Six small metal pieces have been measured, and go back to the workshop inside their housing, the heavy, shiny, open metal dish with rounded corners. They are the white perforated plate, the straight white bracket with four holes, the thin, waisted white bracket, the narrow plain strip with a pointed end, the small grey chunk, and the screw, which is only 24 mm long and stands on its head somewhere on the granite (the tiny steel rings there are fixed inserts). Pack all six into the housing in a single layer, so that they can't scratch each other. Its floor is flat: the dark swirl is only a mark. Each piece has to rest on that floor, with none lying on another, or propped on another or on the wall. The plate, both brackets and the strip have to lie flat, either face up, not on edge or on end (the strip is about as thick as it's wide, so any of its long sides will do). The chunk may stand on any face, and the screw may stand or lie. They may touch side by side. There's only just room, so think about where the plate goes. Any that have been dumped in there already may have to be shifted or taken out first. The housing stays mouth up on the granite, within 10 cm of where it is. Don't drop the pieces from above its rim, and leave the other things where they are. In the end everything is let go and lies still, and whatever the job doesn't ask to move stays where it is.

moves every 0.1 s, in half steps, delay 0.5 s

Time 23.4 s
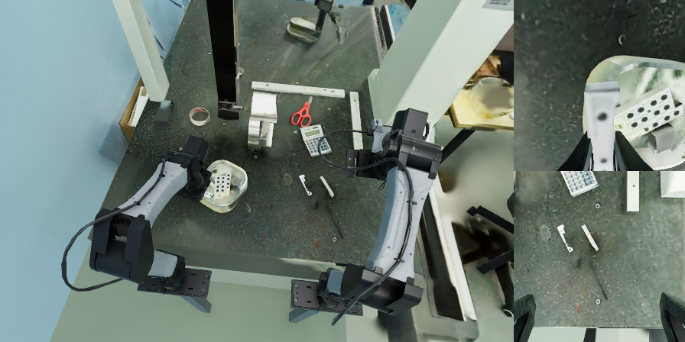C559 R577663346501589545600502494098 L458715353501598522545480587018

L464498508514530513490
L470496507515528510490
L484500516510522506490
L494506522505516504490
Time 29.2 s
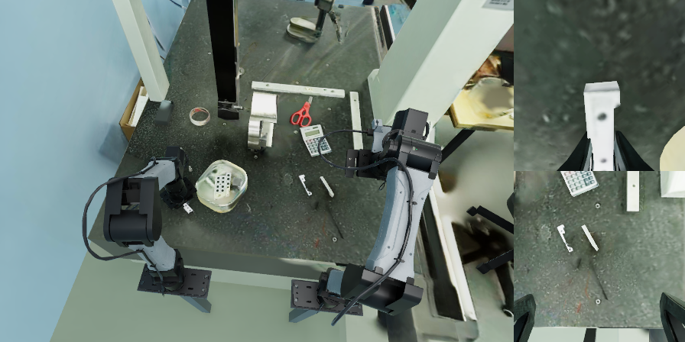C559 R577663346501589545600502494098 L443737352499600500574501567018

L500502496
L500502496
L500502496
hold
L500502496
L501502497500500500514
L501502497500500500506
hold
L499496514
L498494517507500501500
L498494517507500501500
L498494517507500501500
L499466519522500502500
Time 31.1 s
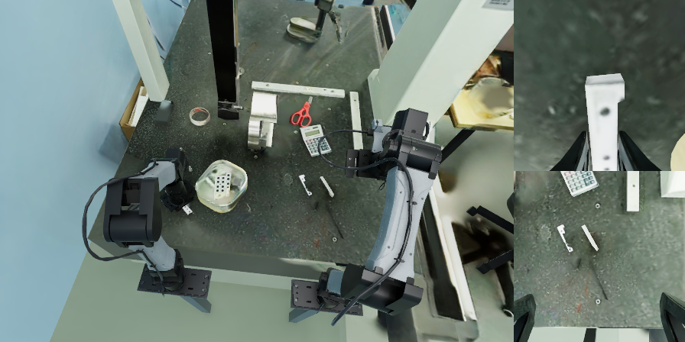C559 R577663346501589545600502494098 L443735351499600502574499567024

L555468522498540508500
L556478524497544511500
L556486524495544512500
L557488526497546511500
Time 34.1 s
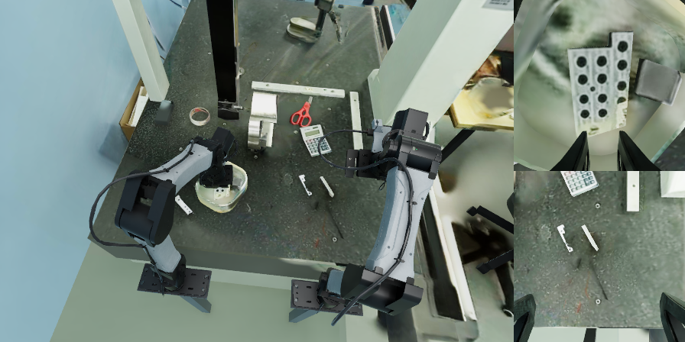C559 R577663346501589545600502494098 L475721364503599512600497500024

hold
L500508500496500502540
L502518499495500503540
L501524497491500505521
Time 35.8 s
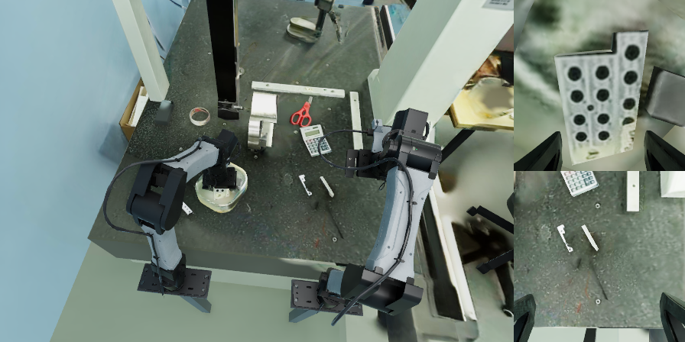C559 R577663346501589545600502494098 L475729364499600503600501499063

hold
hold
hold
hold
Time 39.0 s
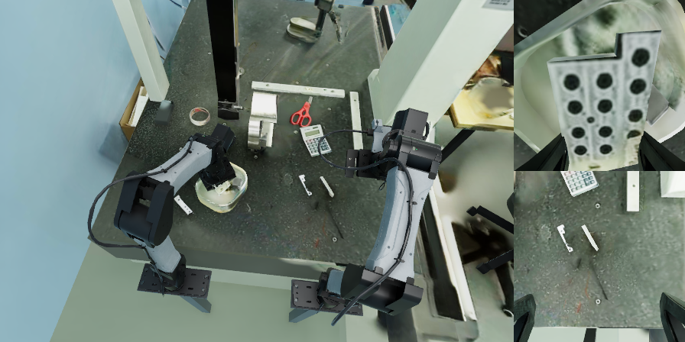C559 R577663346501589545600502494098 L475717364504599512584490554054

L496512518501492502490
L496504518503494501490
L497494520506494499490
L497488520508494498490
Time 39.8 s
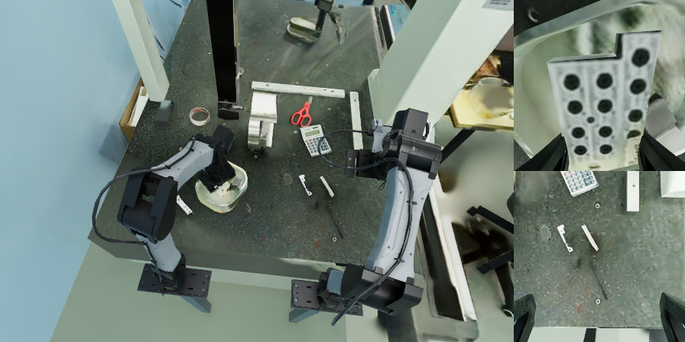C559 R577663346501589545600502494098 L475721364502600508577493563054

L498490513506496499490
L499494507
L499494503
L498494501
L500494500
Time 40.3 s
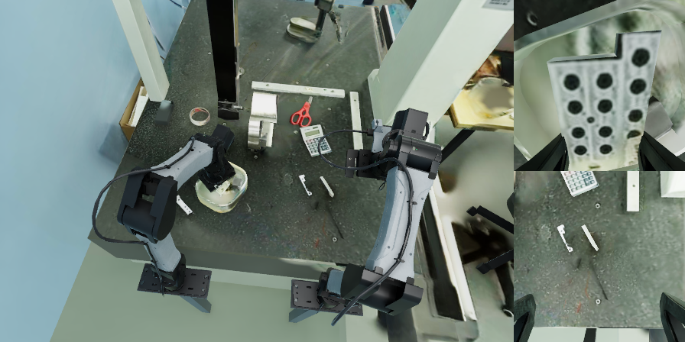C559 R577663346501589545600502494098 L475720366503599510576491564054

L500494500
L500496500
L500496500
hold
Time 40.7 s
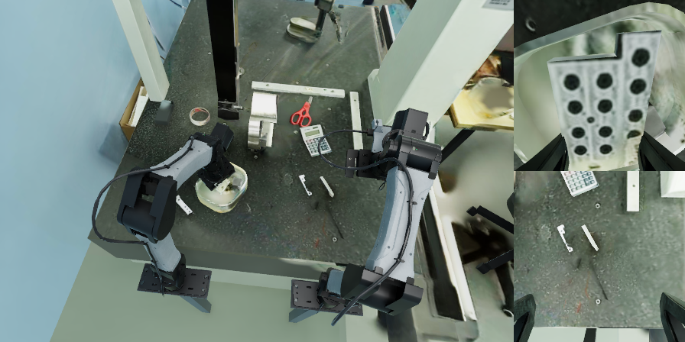C559 R577663346501589545600502494098 L475720367503599512575490565054

L500496500
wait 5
L502504499500504500490
L502508499500508500490
L501520497496508502490
L501532497492506502490
L500544496487506505490
L501554493483504507490
L501558493481504508490
L500542496487504505490
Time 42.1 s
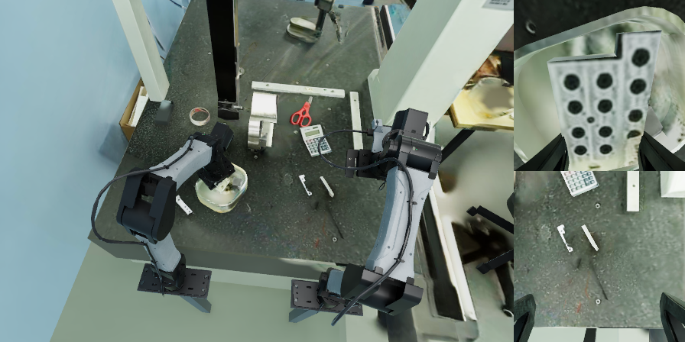C559 R577663346501589545600502494098 L475719367503599512576490565054

L501534497489504504490
L502532499490504503490
L501538497489504504490
L501540493487504505490
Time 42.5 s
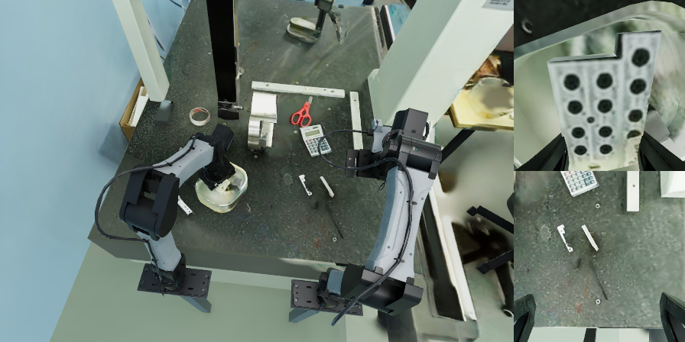C559 R577663346501589545600502494098 L475724366501600508576494565054

L501538493487504505490
L499536494489504504490
L499530494490504503490
L500528491490504503490
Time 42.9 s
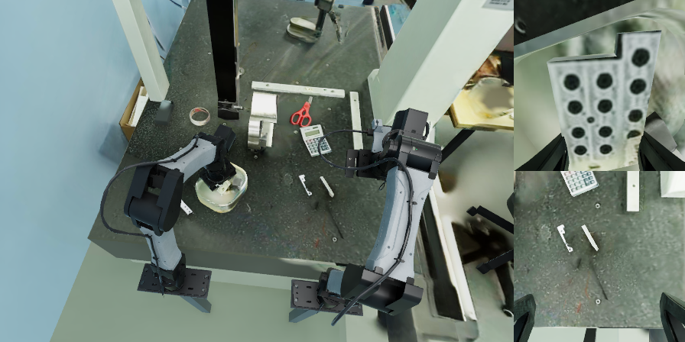C559 R577663346501589545600502494098 L475726367501600506576495565054

L500524491490504503490
L500524491490504503490
L500524491490504503490
L499524489490504503490
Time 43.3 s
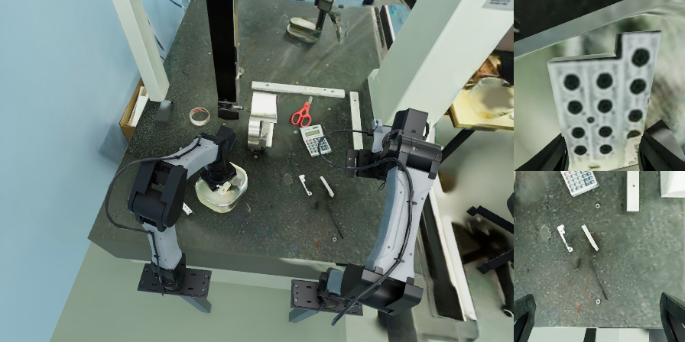C559 R577663346501589545600502494098 L475728368500600504576498565054

L499522489492502502490
L498512492
L499506494
L499504494
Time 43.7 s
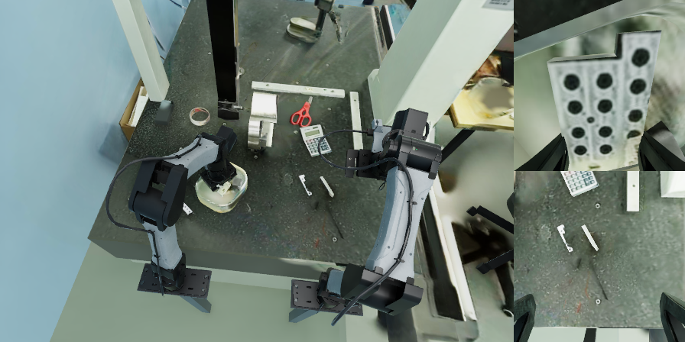C559 R577663346501589545600502494098 L475728368500600504576498564054

L500504496
L500504496
L500504496
L500504496
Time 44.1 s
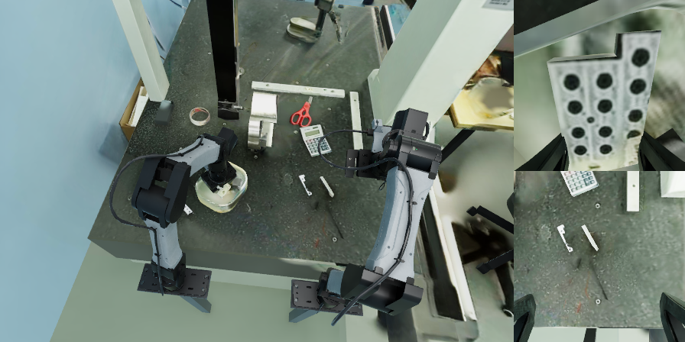C559 R577663346501589545600502494098 L475731367499600501577500564054

L500504496
L500502496
L500502496
L500502496
L500502496
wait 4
L500498500500500500514
L500498500500500500506
hold
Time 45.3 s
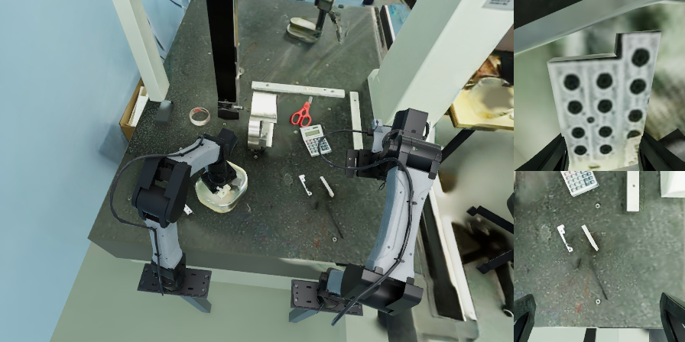C559 R577663346501589545600502494098 L475731366499600500577501564054

hold
hold
hold
hold
L501470502510500497500
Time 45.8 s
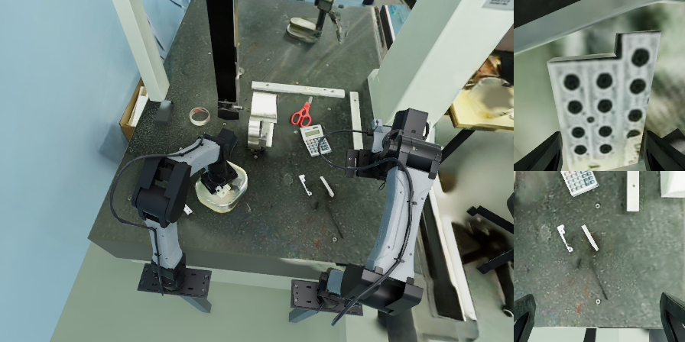C559 R577663346501589545600502494098 L475731366499600500577501564059

L501440502519500492500
L481414494526500493500
L461398487529498495500
L435424476527496499500
L417456468521494505500
L411482466516496509500
L413488474519498510500
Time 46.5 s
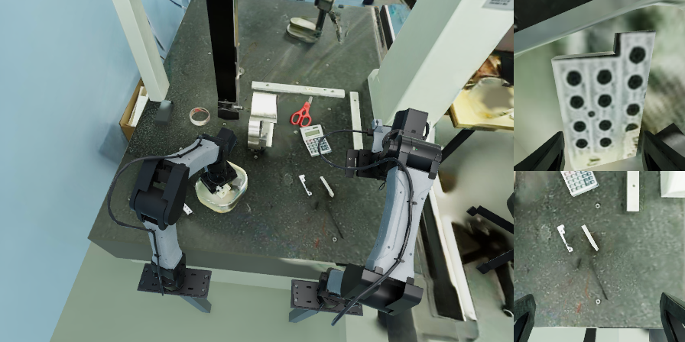C559 R577663346501589545600502494098 L475726366501600506577496564059

L413488479524498507500
L415488482527500508500
L421486489527500508500
L432486496525502509500
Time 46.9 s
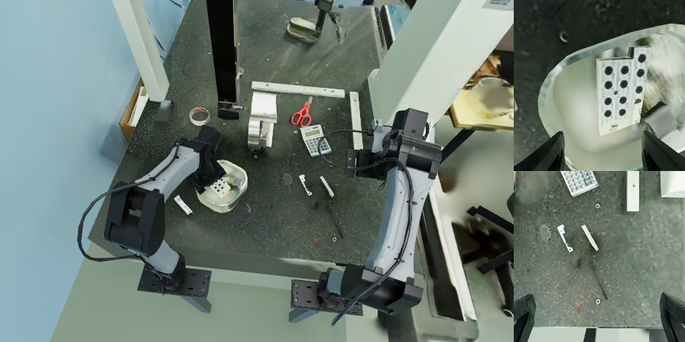C559 R577663346501589545600502494098 L464717361502599516574488566059

L443488499523504508500
L454490503522504506500
L463490504519506506500
L475490509517506502500
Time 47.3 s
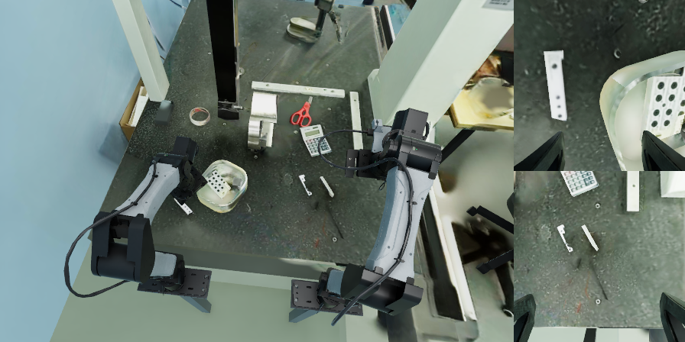C559 R577663346501589545600502494098 L450716354499597523571484569059

L486496517511506503500
L494502519505506502500
L498506522
L499510523500504500500
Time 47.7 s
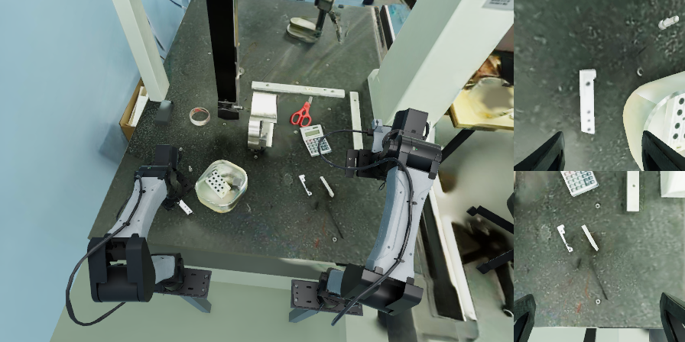C559 R577663346501589545600502494098 L442716351496596529570482569059

L497510524500502500500
L497506524
L496496527507502501500
L497488529510502501500
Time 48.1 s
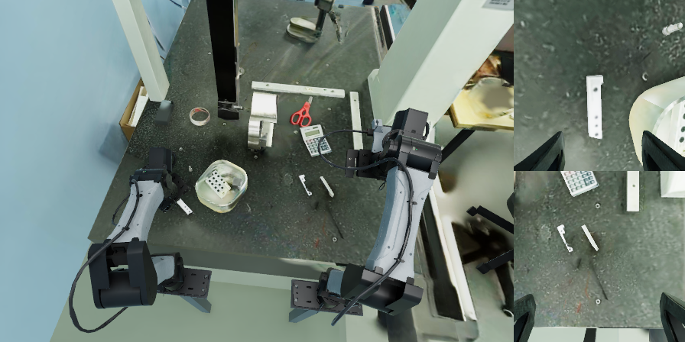C559 R577663346501589545600502494098 L440717351496596529571482568059

L496486527512502500500
L496484527512502500500
L496484527512502500500
L496484525512502500500
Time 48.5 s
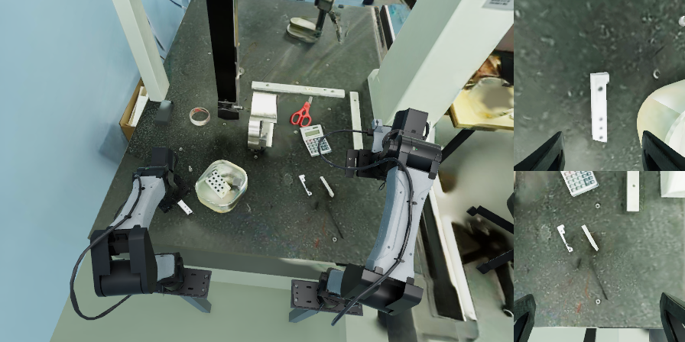C559 R577663346501589545600502494098 L440721351497597524571486568059

L496486523510500501500
L497490515507500501500
L499494507
L499498503
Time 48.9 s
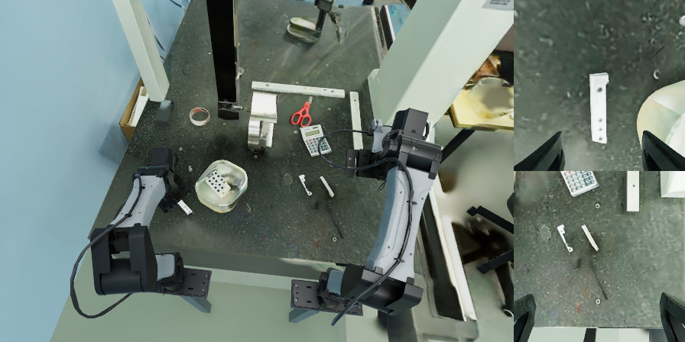C559 R577663346501589545600502494098 L440721352497597524572485568059

hold
hold
L499528498487500500476
L498550496475500500476
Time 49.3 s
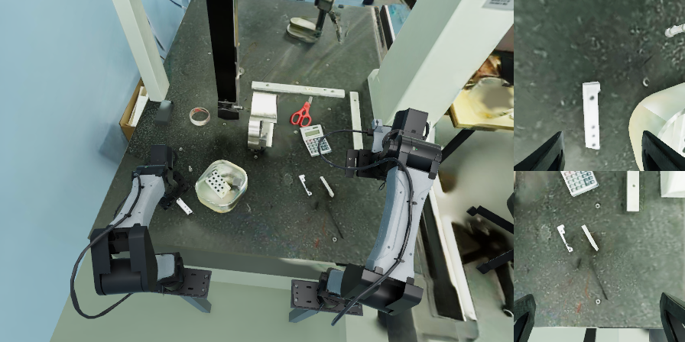C559 R577663346501589545600502494098 L440719354497596528572483567059

L498556496470500500488
L499554494473500501500
L499542494479500500500
L499538494480502502500
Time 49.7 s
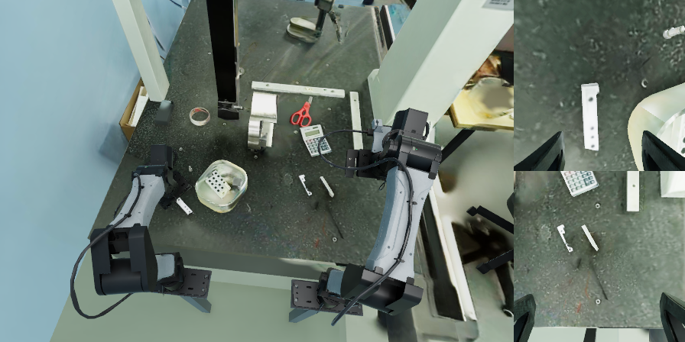C559 R577663346501589545600502494098 L440720355497596528572483567048

L499534494482502501500
L499528494485500501500
L499524494487500500500
L500522491487500500500
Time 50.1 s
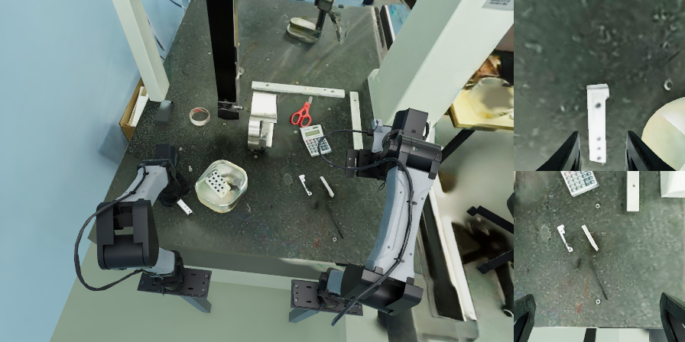C559 R577663346501589545600502494098 L440728354498599513572492569036

L500522491487500500500
L499518489489500501500
L499518489489500501500
L499518489489500501500
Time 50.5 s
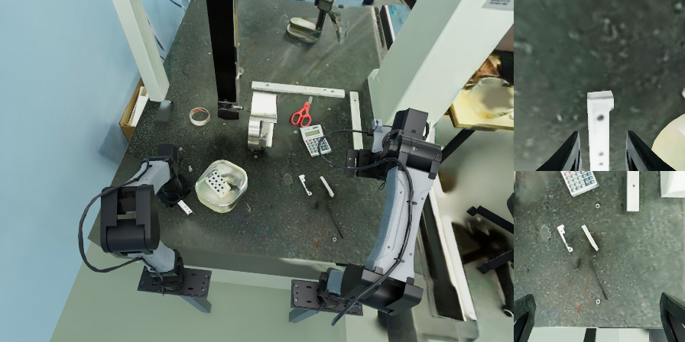C559 R577663346501589545600502494098 L440733355498600507572497569036

L500514488489500501500
L500512487491500500500
L500508487492500502500
L500506487492500502500
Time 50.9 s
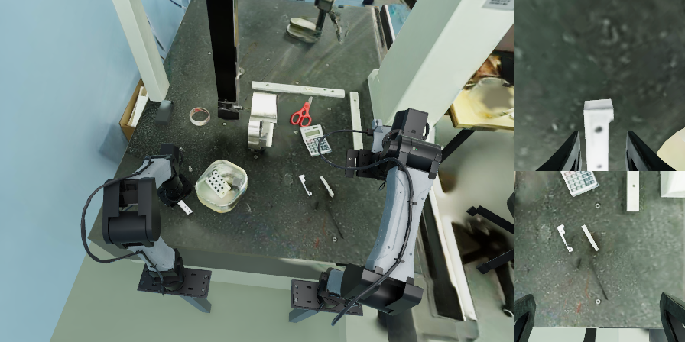C559 R577663346501589545600502494098 L440735355499600504572498569036

L500506487492500502500
L500506487492500502500
L499506485494500501500
L500504487494500501500
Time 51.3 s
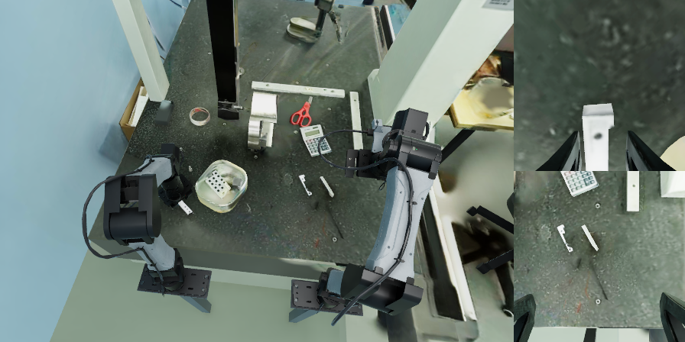C559 R577663346501589545600502494098 L440736355499600502572499569036

L500504488
L499504489
L498502492
L499502494
L500502496
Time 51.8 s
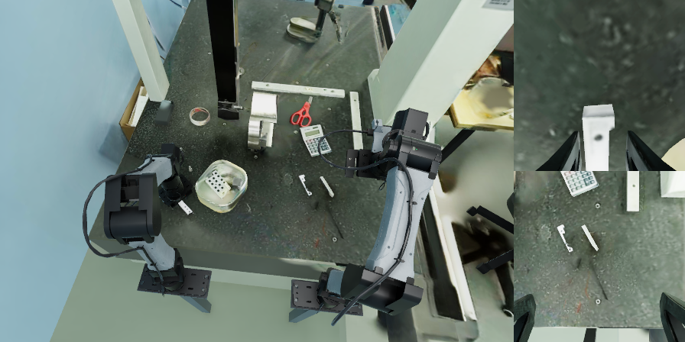C559 R577663346501589545600502494098 L440736355499600501572500569036

hold
hold
hold
hold
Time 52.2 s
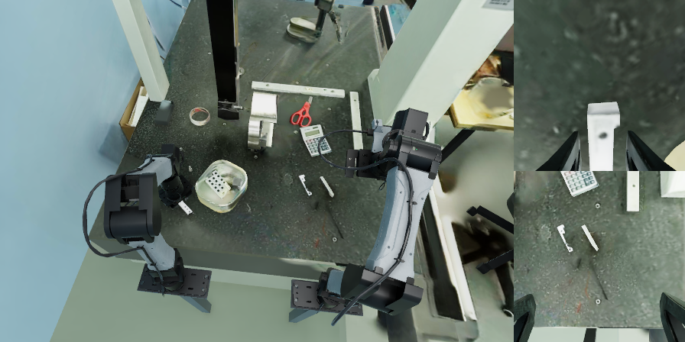C559 R577663346501589545600502494098 L440736354498600500572502569036

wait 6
L501500502500500500471
L501500502500500500471
L501500502500500500486
L500500500500500500489
L500500500500500500489
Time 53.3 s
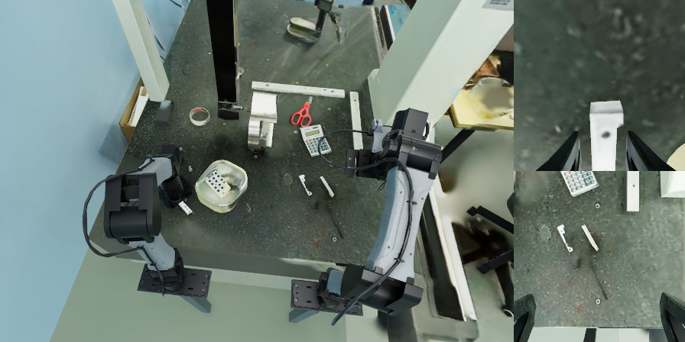C559 R577663346501589545600502494098 L440737354498600499572502569036

L500500500500500500489
L501478502510500501490
L499456503519500501490
L512414505521500500490
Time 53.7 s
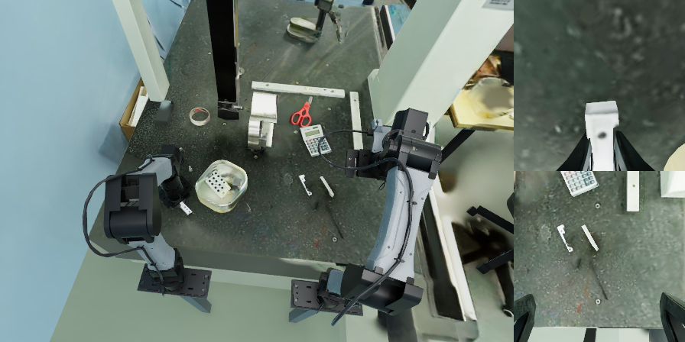C559 R577663346501589545600502494098 L440737354498600499572502569019

L524378514520500498490
L547388520517502498490
L567410523515500494490
L575438512512498493490
L573460513511496492490
L569466522516494491490
L560472526519494492490
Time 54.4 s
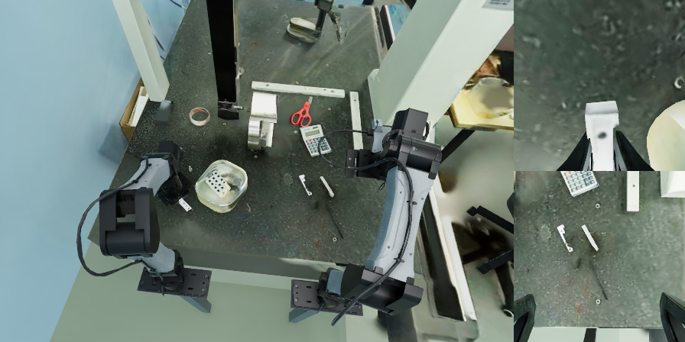C559 R577663346501589545600502494098 L442723356498600509573495568019

L553472530520494491490
L544472535520494491490
L535472535520494491490
L524480535515494494490
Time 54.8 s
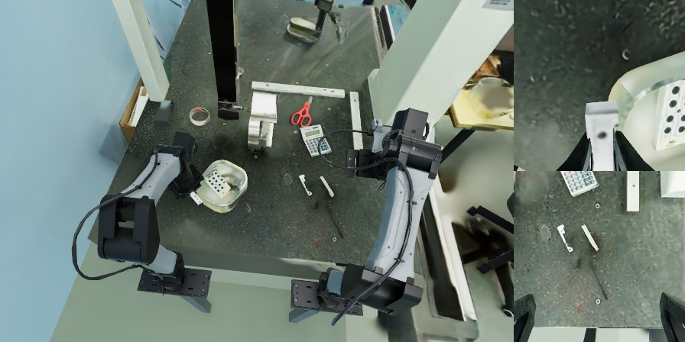C559 R577663346501589545600502494098 L454719356500599510576493565019

L516486534511494496490
L514492534508496498490
L513498532505496497490
L512500530504498498490
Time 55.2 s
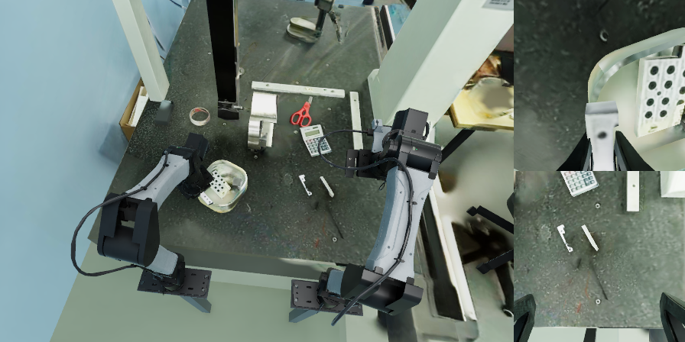C559 R577663346501589545600502494098 L460719356501599513575491565019

L510496531506498499490
L509490529508498498490
L510486526510498497490
L509484525510498497490
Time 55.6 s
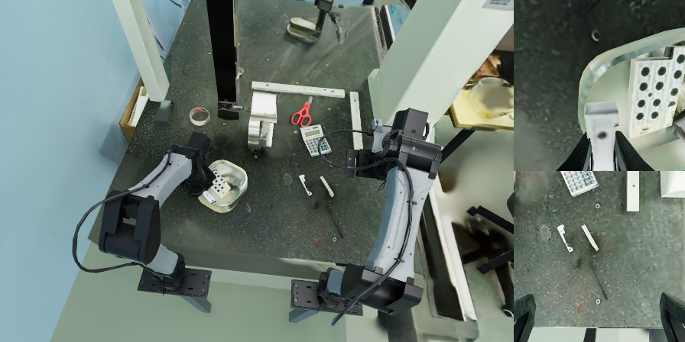C559 R577663346501589545600502494098 L462720358501599512575491566019

L509482525510498497490
L509482525510498497490
L509484525510498497490
L508488519508498498490
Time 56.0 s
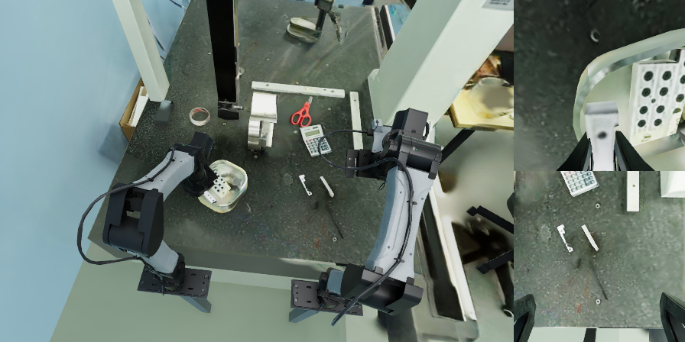C559 R577663346501589545600502494098 L462722359501599510574493566019

L506494511
L503496505
L500498504
hold
hold
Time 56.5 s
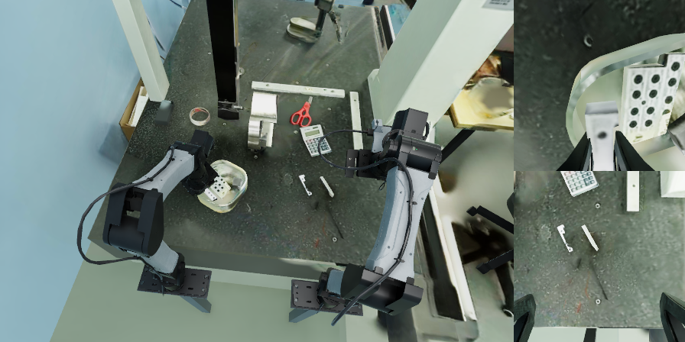C559 R577663346501589545600502494098 L463720361502599513574490567019

hold
hold
L497506499500502500490
L496510502498504501490
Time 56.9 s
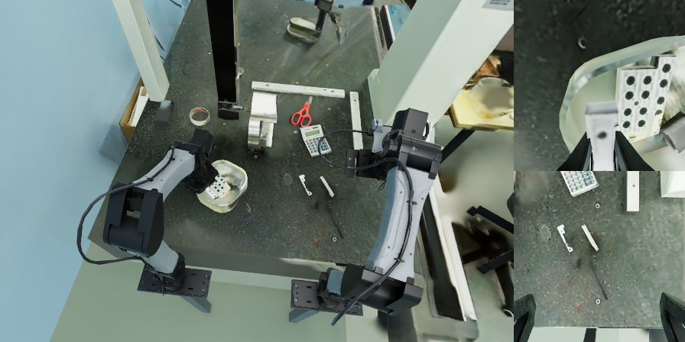C559 R577663346501589545600502494098 L463720362502599514574489567019

L496520500494504501490
L496530497489504501490
L498536496486504503490
L499536498486504503490
L497530499488504502490
L497518499492504502490
L498514496494504501490
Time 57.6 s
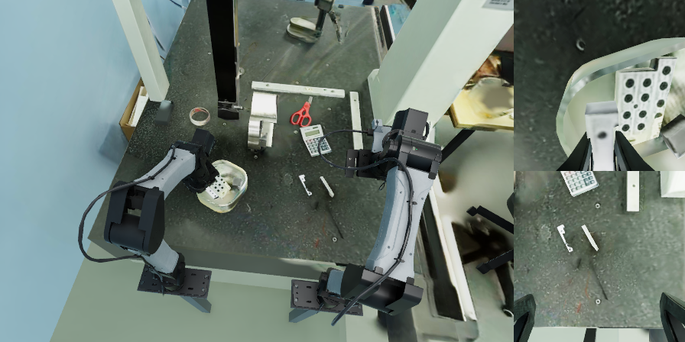C559 R577663346501589545600502494098 L463722362501599512574491567019

L498514496494504501490
L498518496492502502490
L498518496492502502490
L498516496492502502490
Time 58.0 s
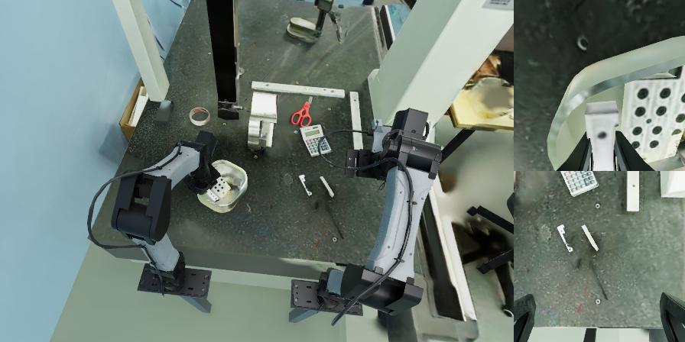C559 R577663346501589545600502494098 L463727362500600506574496567019

L496516497494502501490
L496510497494502501490
L497508495
L497502495
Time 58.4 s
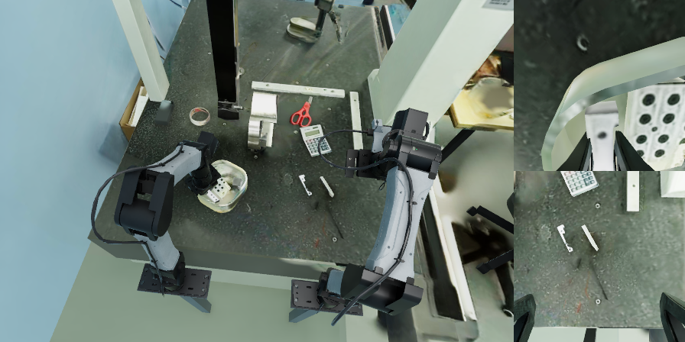C559 R577663346501589545600502494098 L463730362499600503574499567019

L496502493
L496502493
L496502493
L496502493
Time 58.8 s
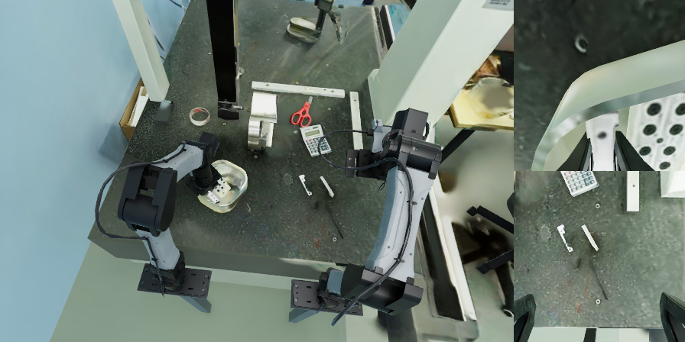C559 R577663346501589545600502494098 L463731363499600501574500567019

L496502493
L496502493
L497502495
L498502496
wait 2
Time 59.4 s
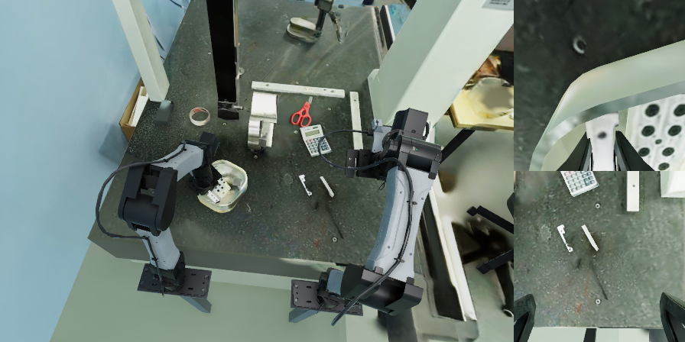C559 R577663346501589545600502494098 L463731363499600501575501566019

hold
R500500500500500500460 L502500499500500500514
R500500500500500500460 L502500499500500500506
R500500500500500500460
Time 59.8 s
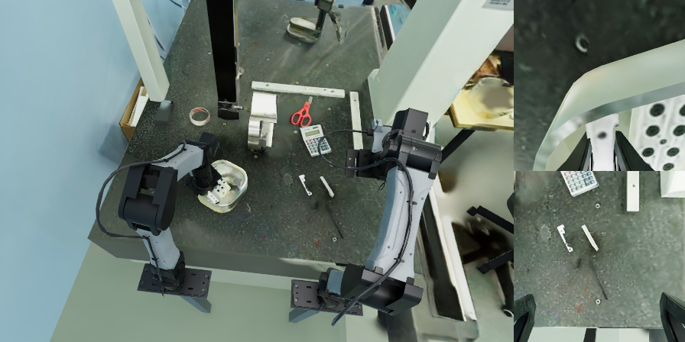C559 R577663346501589545600502494098 L463731362498600500575502566019

R500500500500500500470
R500500500500500500480
R500500500500500500495
hold
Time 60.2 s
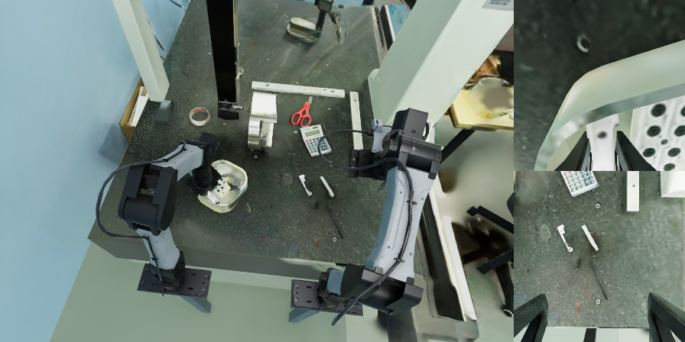C559 R577663346501589545600502494059 L463731362498600500575501566028

hold
hold
R496526514496494497500 L500482500508500498500
R492552527492488493500 L500464500514500497500
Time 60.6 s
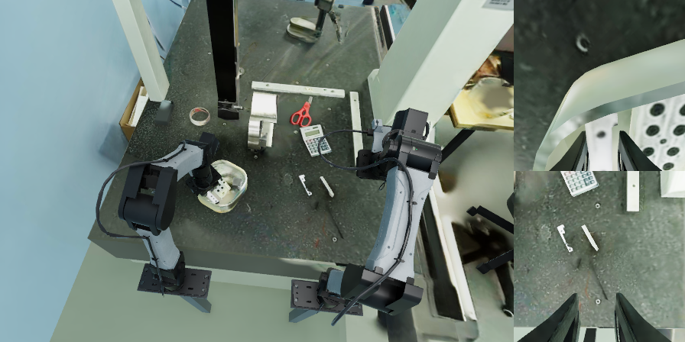C559 R577663346501589545600502494030 L463731362498600500575502566025

R492576539488482491500 L500446500519500494500
R495560537491484491500 L500450500519500494500
R501560543493484488500 L495444498516500496500
R500562546493480488500 L490444494512500498500
R495576549491478487500 L486434492511500499500
R497560540492482490500 L487440498511500499500
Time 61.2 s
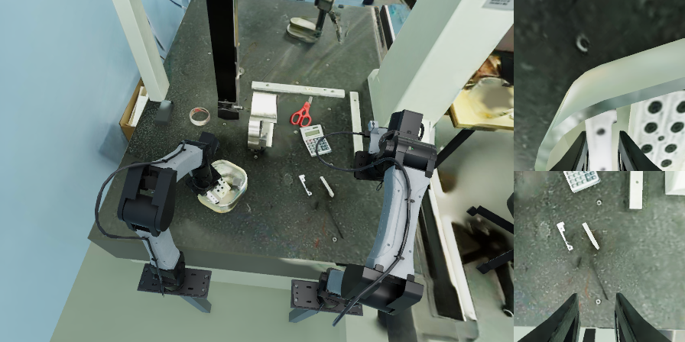C559 R575669348499591541600502498030 L463729362499600503575498566025

R497560540494480489500 L471438502511500499500
R496562543493480488500 L453442498510502501500
R492578548491476487500 L440438494508502502500
R493566538491480491500 L454446495508504502500
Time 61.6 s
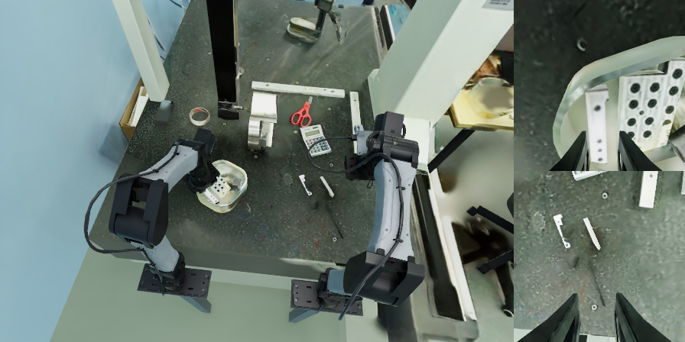C559 R574679353499593536600499507030 L462721362501600509575494566025

R498566538491480491500 L450458496509506504500
R497564540492480490500 L441472491509506504500
R493578545490476490500 L424476489510504506500
R492568532491480491500 L442482490509506504500
